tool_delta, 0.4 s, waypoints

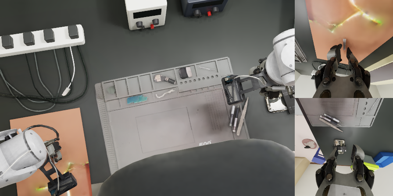R 298 943 202, 1 100 -1, -22 1 98, 44. L -277 1049 22, 1 100 2, -87 2 -50, 13. Camera 1078, 0 99 17, 100 0 0

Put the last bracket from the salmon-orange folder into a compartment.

R500500500500500500501 L501499515500500500499
